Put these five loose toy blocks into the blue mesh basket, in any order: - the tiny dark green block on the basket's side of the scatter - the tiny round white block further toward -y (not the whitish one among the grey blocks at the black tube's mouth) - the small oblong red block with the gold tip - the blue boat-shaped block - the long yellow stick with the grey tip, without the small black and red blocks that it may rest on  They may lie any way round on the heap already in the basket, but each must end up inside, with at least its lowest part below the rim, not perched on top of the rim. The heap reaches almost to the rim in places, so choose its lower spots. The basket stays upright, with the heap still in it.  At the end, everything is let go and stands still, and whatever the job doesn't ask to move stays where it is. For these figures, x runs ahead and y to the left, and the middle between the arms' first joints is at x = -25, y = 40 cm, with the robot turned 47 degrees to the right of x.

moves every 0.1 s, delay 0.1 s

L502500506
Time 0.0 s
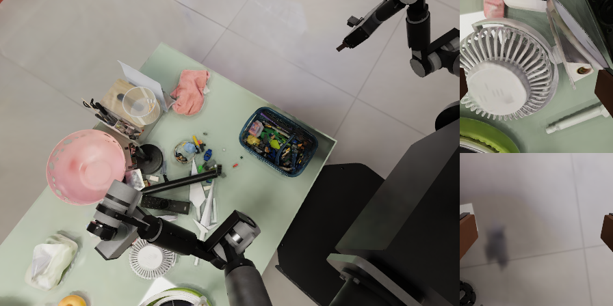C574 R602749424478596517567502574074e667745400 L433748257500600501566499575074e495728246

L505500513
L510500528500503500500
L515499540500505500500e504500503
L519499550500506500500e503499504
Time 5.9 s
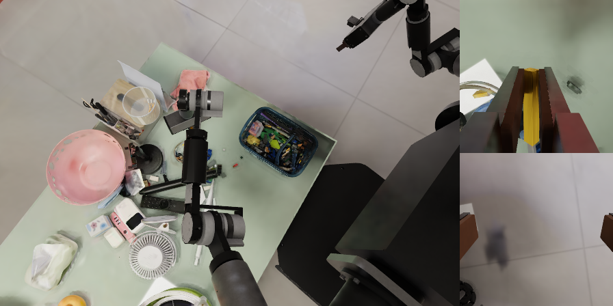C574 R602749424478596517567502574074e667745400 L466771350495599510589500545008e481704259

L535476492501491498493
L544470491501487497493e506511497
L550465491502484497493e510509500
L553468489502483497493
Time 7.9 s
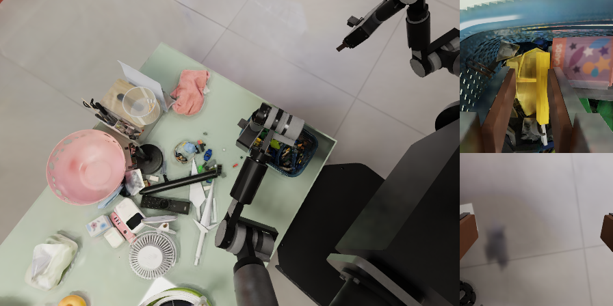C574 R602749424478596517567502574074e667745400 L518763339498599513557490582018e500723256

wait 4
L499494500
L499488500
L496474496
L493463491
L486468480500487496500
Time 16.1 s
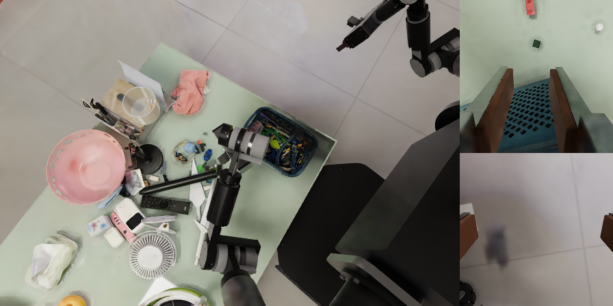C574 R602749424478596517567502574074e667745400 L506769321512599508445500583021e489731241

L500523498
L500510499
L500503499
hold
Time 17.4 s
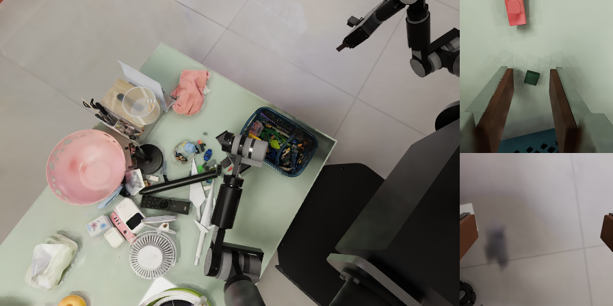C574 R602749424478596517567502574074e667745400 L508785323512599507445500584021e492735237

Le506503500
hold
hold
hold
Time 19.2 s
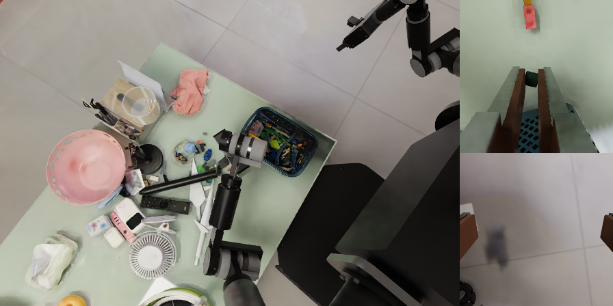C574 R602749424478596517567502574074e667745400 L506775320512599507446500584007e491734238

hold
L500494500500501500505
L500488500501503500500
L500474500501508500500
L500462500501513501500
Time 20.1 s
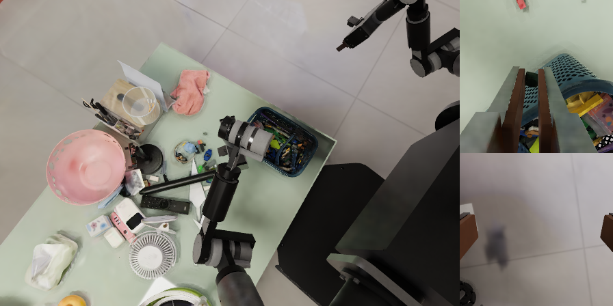C574 R602749424478596517567502574074e667745400 L510750323512599507487494599007e486721249

L532491531503530503500
L540501538503529503500
L540507537503524502500e528483528
L538510535502520502500e532487525
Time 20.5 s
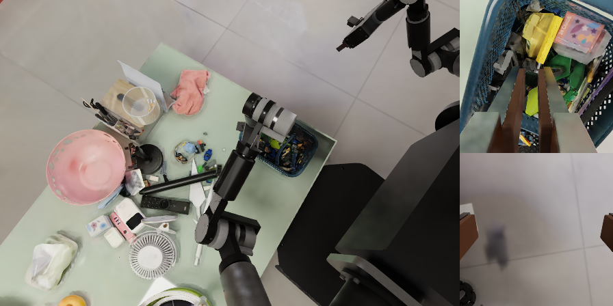C574 R602749424478596517567502574074e667745400 L525749338511599508529489595007e491712260

L528520524501511501500
L517529514501504500500
L509529506
L504525502
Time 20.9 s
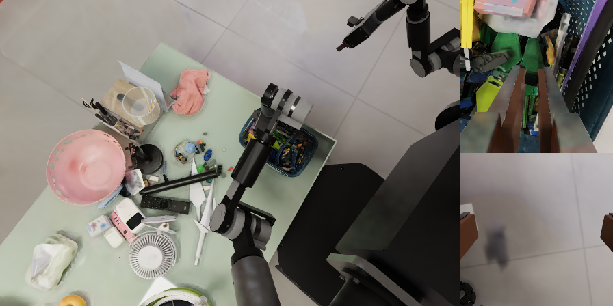C574 R602749424478596517567502574074e667745400 L534759346512599508539488591007e499711264

L501517501
L501511500
L501505500500500500514
L500502499500500500507
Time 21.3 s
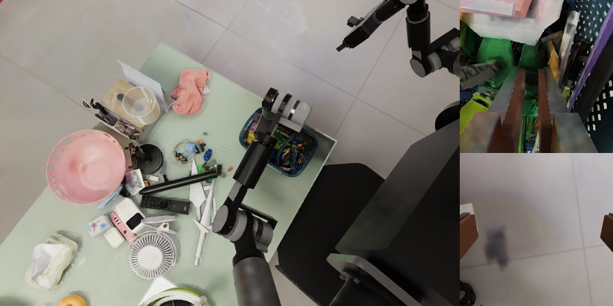C574 R602749424478596517567502574074e667745400 L534764346512599508539488591015e500713264

hold
hold
hold
hold
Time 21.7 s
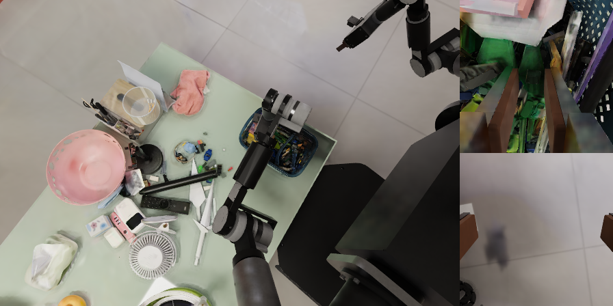C574 R602749424478596517567502574074e667745400 L534765346512599508539488591015e499713264

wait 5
L499494500
L499487499
L494474498
L490463497
L472468492499499501506e488492500
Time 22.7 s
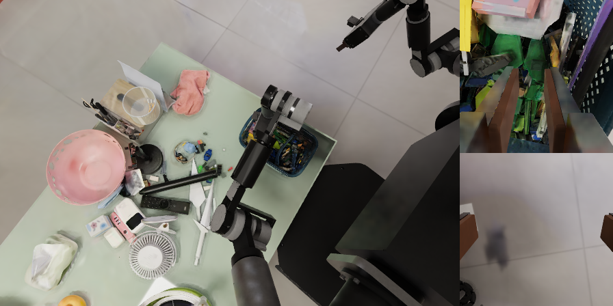C574 R602749424478596517567502574074e667745400 L532754344512599507539489591015e496711264

L456477488498498502506e480495494
L447488486498498503500
L442495485498498504500
L448513485497497504500
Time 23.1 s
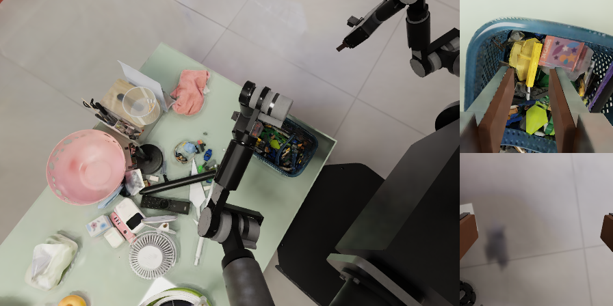C574 R602749424478596517567502574074e667745400 L510748338507600504537493593020e488709261

L455529487497497504500
L469546491497498504500
L482556494497498504500e509524488
L490551495498499502500e515525490
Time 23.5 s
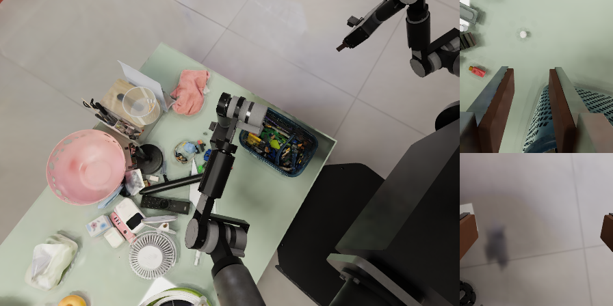C574 R602749424478596517567502574074e667745400 L495766335500600501534499594020e483713255

L495544497499499500500
L497535498
L499528498
L500520499e511510498
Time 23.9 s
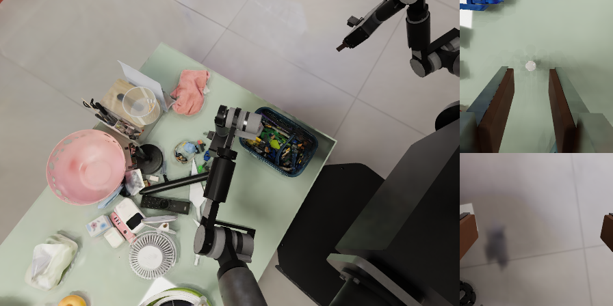C574 R602749424478596517567502574074e667745400 L494782334500600500533500594020e487720252

L500514499e511509499
L502508500
L501504500
hold
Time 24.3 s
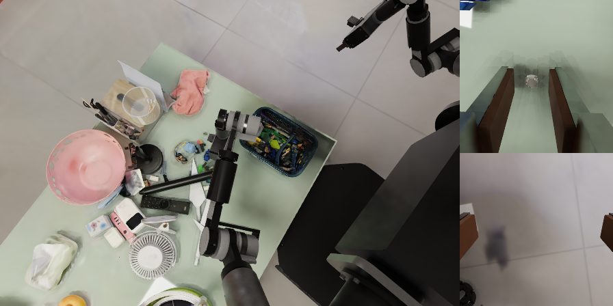C574 R602749424478596517567502574074e667745400 L494786334500600500533500594020e490722251

hold
hold
hold
L500500500500500500480
L500500500500500500480
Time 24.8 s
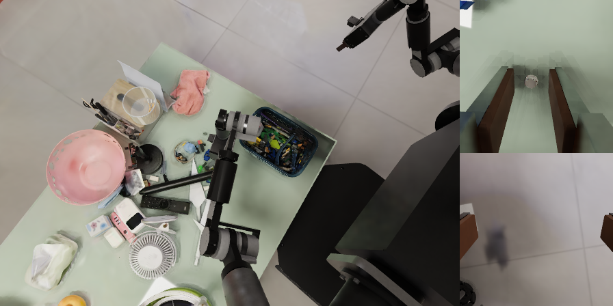C574 R602749424478596517567502574074e667745400 L494786334500600500533500594006e490722251

L500500500500500500495
L500500500500500500495
L500500500500500500495
L500495500
L500490500
L500481500
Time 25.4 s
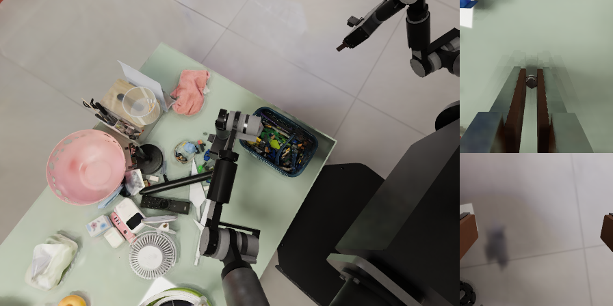C574 R602749424478596517567502574074e667745400 L494784334500600499533500594006e489722251

L500473500
L499478501
L499486501
L500493501
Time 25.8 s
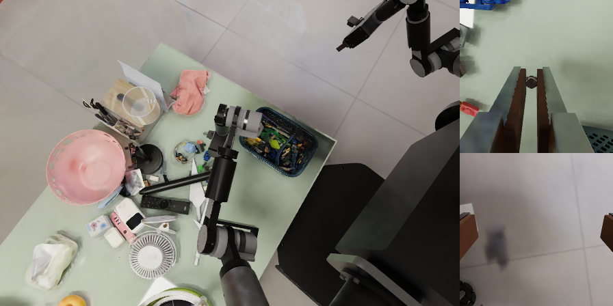C574 R602749424478596517567502574074e667745400 L494775334500600499533500594006e488720252

L500498501
hold
hold
L500493500
L500487500500501500495
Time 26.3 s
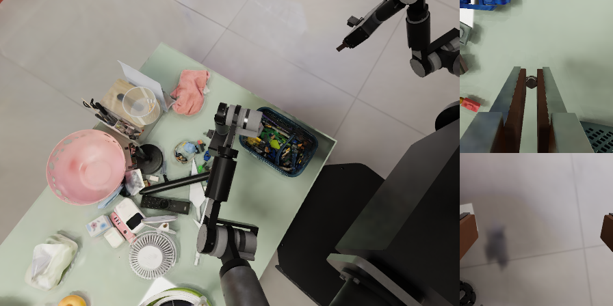C574 R602749424478596517567502574074e667745400 L494774334500600499533500594006e488718253

L500472501501504499495
L500458500502506499495
L506449502504509498495
L513446503504513496495
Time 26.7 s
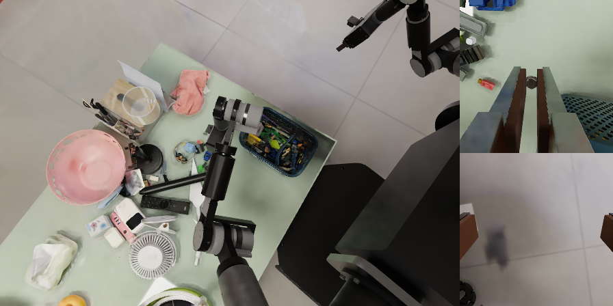C574 R602749424478596517567502574074e667745400 L495757334503600502541497591006e486715255

L531462505505515496495
L548479506505515496495
L558495505504514496495
L561504506504513497495
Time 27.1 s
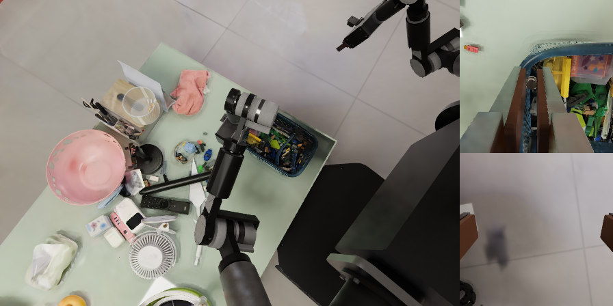C574 R602749424478596517567502574074e667745400 L514747336510599508560488579006e490713259

L562507506504511497495
L561507506503510497495
L549515505502507498495
L536523504501504499495
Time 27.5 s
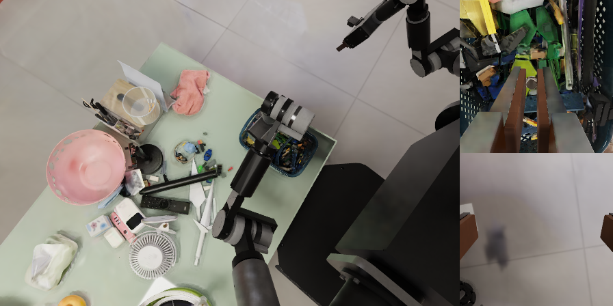C574 R602749424478596517567502574074e667745400 L538751339515598511570482569006e500717261

L520527503
L507527502
L502520500
L501512500
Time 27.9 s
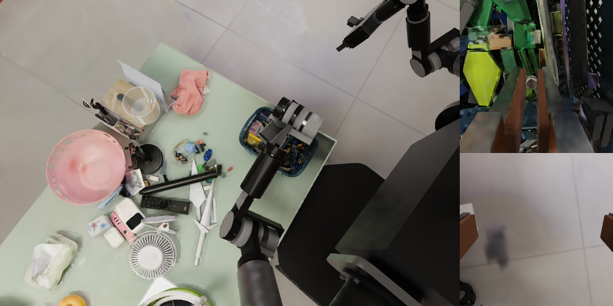C574 R602749424478596517567502574074e667745400 L543761340515598511571482568006e504720260

L501505500500501500514
L500501500500501500508e506504499
Le506503499
hold
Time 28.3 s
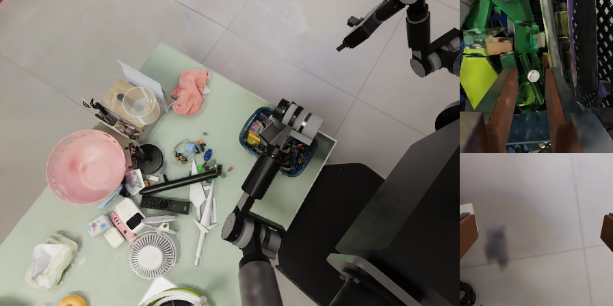C574 R602749424478596517567502574074e667745400 L543762340515598510571482568014e505721259

hold
hold
hold
hold
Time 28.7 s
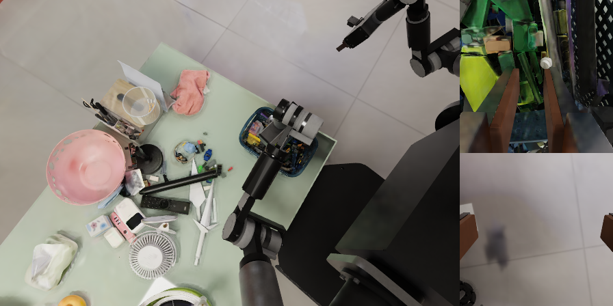C574 R602749424478596517567502574074e667745400 L544762340515598510571482568014e505721260

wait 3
L499493499
L499486499
L489474497500501500518
L478465494500502500518
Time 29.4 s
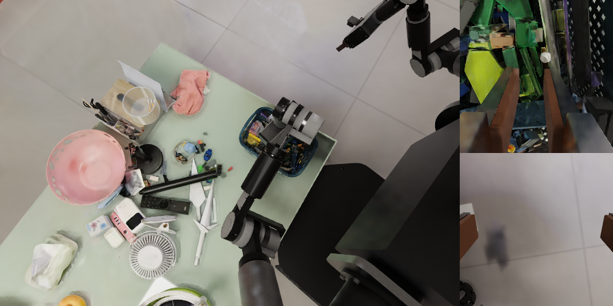C574 R602749424478596517567502574074e667745400 L541756339515598510572482567026e502719260

L458476492500512502506
L442490490500522504500
L435497489500527506500
L434499488500530506500e461487487
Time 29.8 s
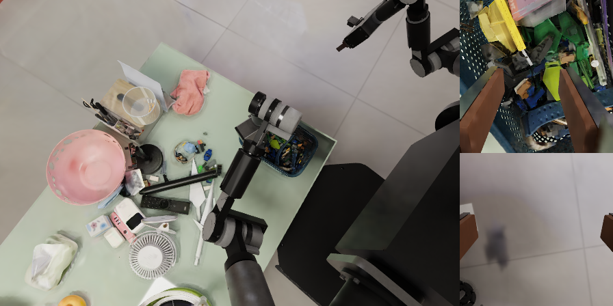C574 R602749424478596517567502574074e667745400 L520750335513599505589486542031e489713258

L437507488500532506500e468491486
L442514489500533506500
L446528490500531506500
L450539491500530506500e486509482
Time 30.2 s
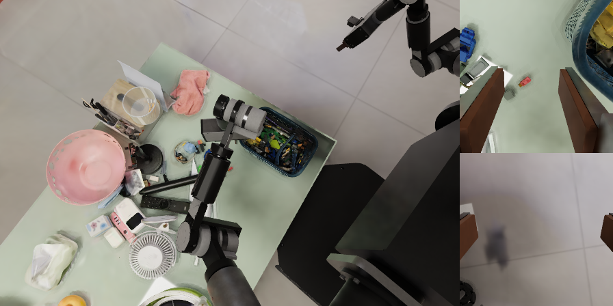C574 R602749424478596517567502574074e667745400 L495757330506600502600495493031e476710252

L459541491499524505500e498517484
L469541493499517503500
L479529495499510502500
L486517496499505501500e507513495
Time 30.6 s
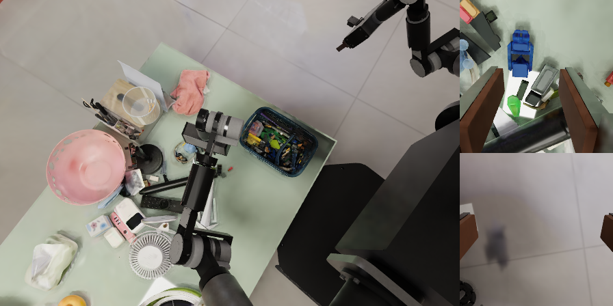C574 R602749424478596517567502574074e667745400 L480772328500600500594500466032e473714246

L494507499e510512498
L501503499
hold
hold
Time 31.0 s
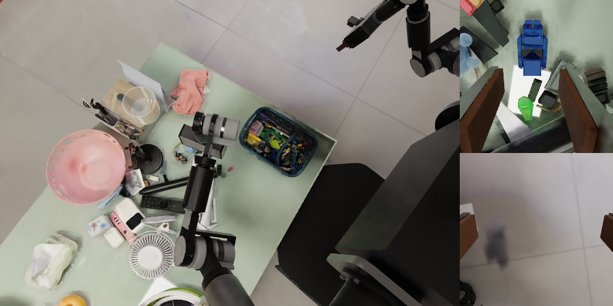C574 R602749424478596517567502574074e667745400 L479774327500600499593500464032e475717245

hold
L500504501500495500500
L501509502500491500500
L502514502500486500500
L502518502500481500500e519516500
L501516501500489500500e517514500
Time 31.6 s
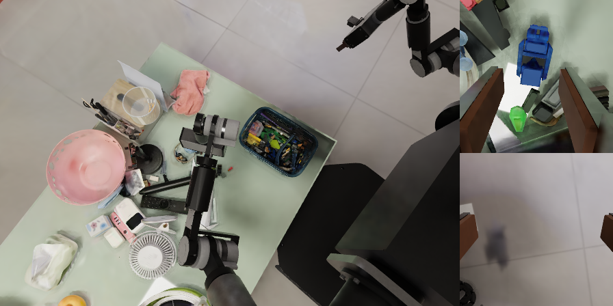C574 R602749424478596517567502574074e667745400 L479780328499600500599501484032e478719245

L502513500
L501511500
L501509500
L500506500
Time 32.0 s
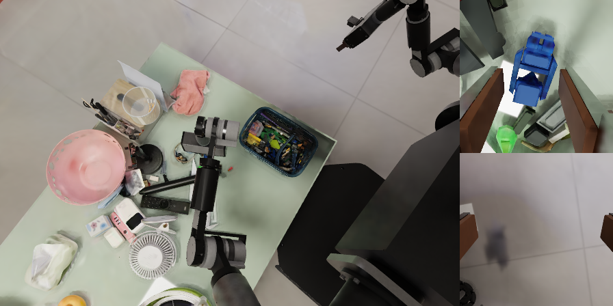C574 R602749424478596517567502574074e667745400 L479785328500600500599500486032e481722245

L500504500
hold
hold
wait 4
L500500499500500500468
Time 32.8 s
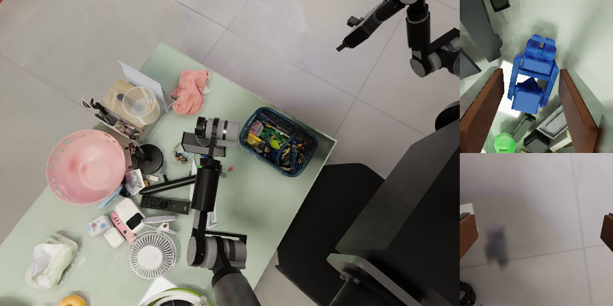C574 R602749424478596517567502574074e667745400 L479785328499600500599501486032e481722245

L500500499500500500468
L500501500500499500477
L500501500500499500477
L500500499500500500477
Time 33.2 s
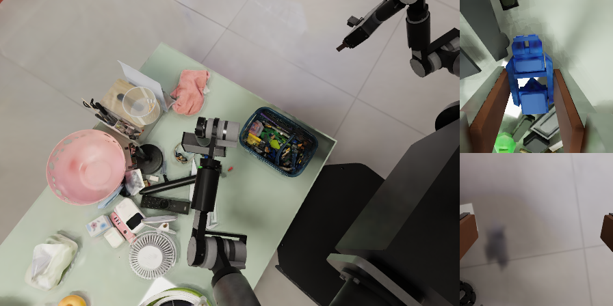C574 R602749424478596517567502574074e667745400 L479785328499600500599501487024e481722245

L500495499
L500491500
L500481501
L500473501
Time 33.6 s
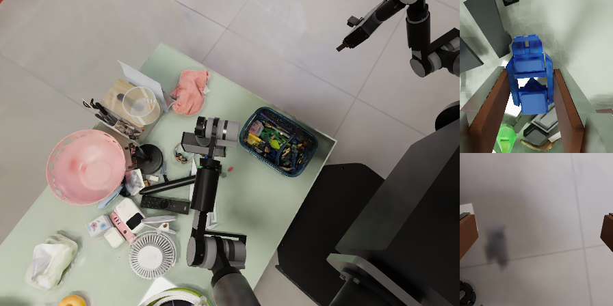C574 R602749424478596517567502574074e667745400 L479781328500600499599500486024e481722245

L500478501
L500485501
L500493501
L500498501
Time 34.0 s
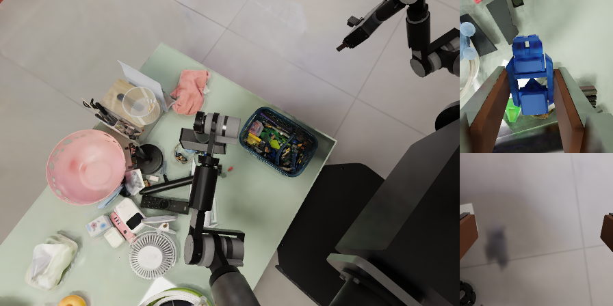C574 R602749424478596517567502574074e667745400 L479775328499600500599500486024e480720246

hold
hold
L504494500
L508488500500501500490
L518473502501505499490
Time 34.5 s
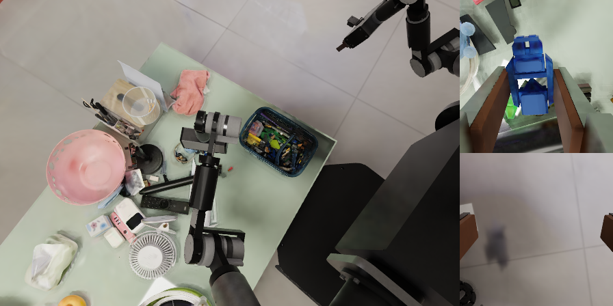C574 R602749424478596517567502574074e667745400 L481772328500600500599500486024e480719248

L527461502502508499490
L538457503503512498490
L546457503503515498490
L555469504503516498490
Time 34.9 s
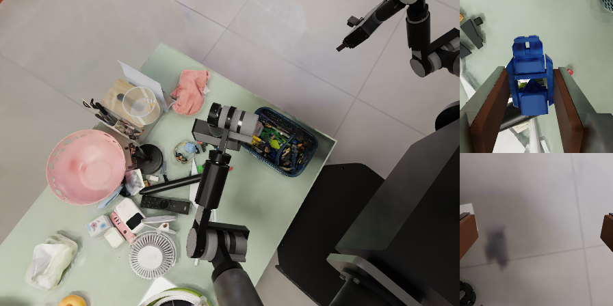C574 R602749424478596517567502574074e667745400 L497754328502600503595499469024e484717252

L562482504503517497490
L566493503502516497490
L567499503502514498490
L557507502502510499490
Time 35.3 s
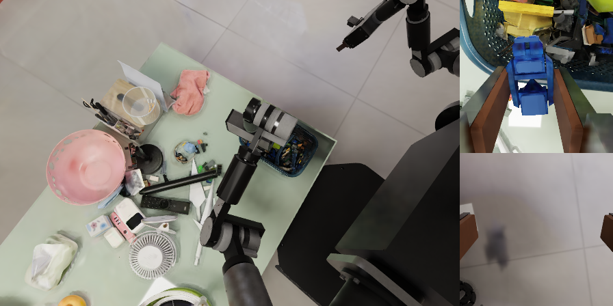C574 R602749424478596517567502574074e667745400 L524750330507600505585497448024e493717257

L547513502501507499490
L527523502500503499490
L510530501e514517491
L503523500e512515491
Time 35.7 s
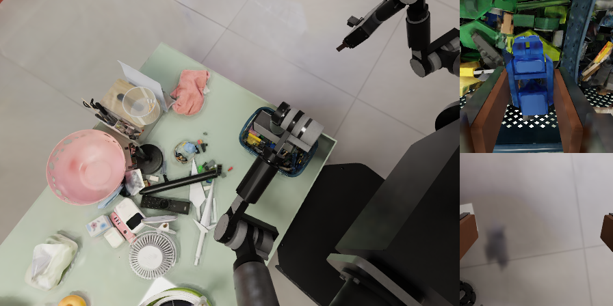C574 R602749424478596517567502574074e667745400 L537759331508600506582497443024e501721258

L503514500
L500506500500501500514
L500501499500501500509
L500500500
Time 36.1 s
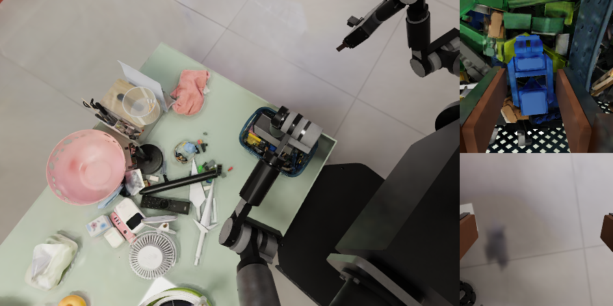C574 R602749424478596517567502574074e667745400 L537762331508599506582497443035e503724256

hold
hold
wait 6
L500494499
L499487499
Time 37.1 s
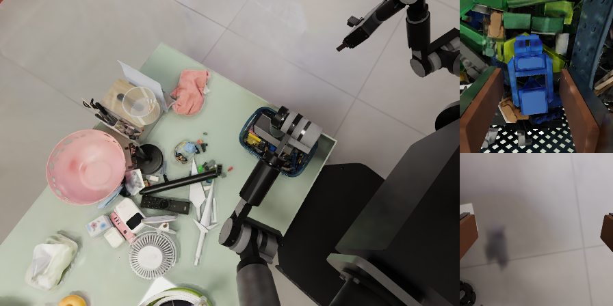C574 R602749424478596517567502574074e667745400 L537762331508600505582496442033e503723257

L493477498500498500488
L487469495500497500488
L483477493500484500495
L480487492499471499500
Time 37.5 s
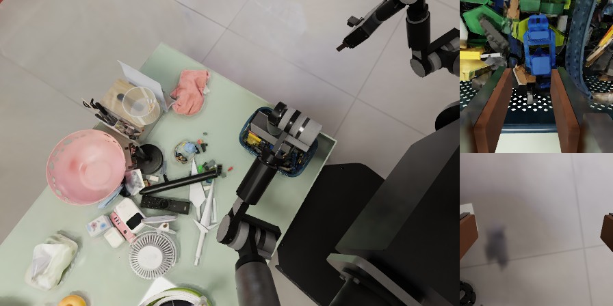C574 R602749424478596517567502574074e667745400 L532751329507600506588497453022e502722257

L479495492499468499500
L479499492499468499500
L481500491499468499500
L482501492499468499500
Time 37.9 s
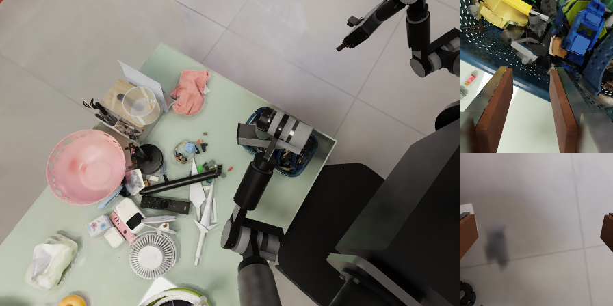C574 R602749424478596517567502574074e667745400 L523750325505600508600495501021e504726255

L483502493498468499500e496504494
L484502493498468499500e492503495
L484502494499468499500
L486504494499468499500
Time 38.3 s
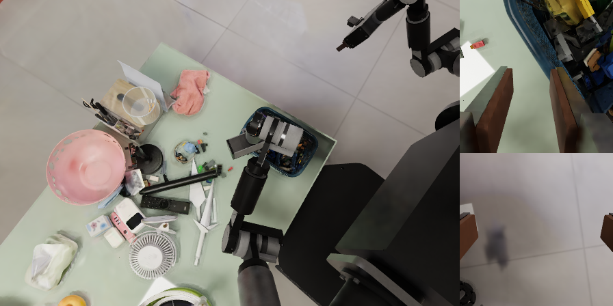C574 R602749424478596517567502574074e667745400 L515750322503600507587494549021e505728252

L488505495498468499500
L489506495498468499500e497503496
L490508495499468499500e493503494
L487508495499468500500
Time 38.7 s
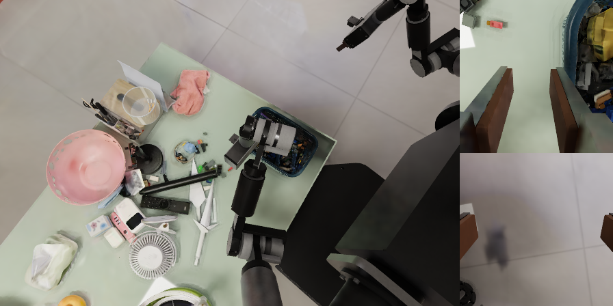C574 R602749424478596517567502574074e667745400 L510753320501600506553495584021e508731251

L490510495498468499500
L491512496498468499500
L492514496499469499500e499505494
L493516496499468499500e495505492
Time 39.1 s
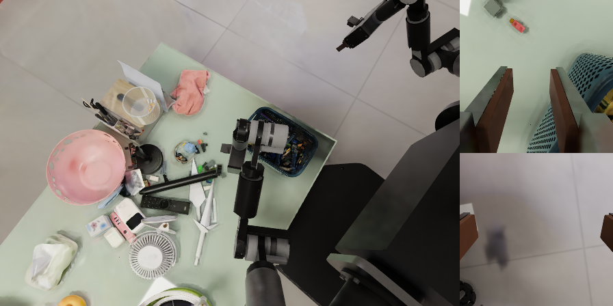C574 R602749424478596517567502574074e667745400 L506758318500600504506496600021e511733249

L492518496498468499500
L494520497498469499500
L495523497498469499500
L494525496498468499500e501507491
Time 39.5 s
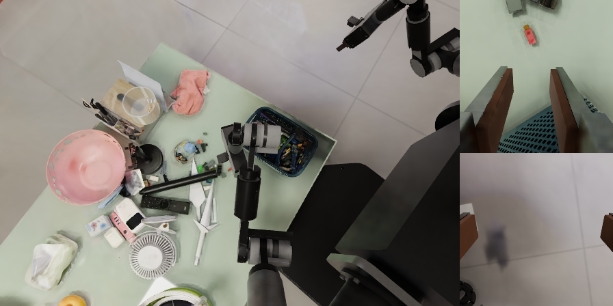C574 R602749424478596517567502574074e667745400 L503766317499600501459499591021e513736246

L495529496499474499500e493508487
L493531497499481500500
L497529497499490500500
L500526498e487506488
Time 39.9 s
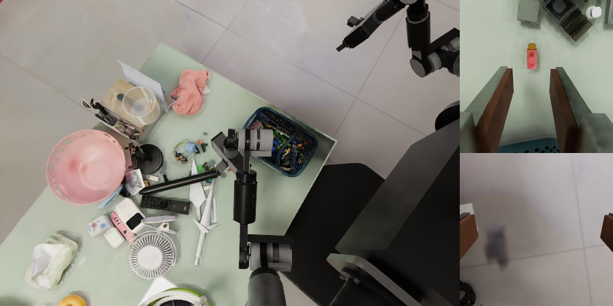C574 R602749424478596517567502574074e667745400 L501779316500600500434500575021e513739242

L500520499e479503489
L498514499
L499508499
L500504499e484498496
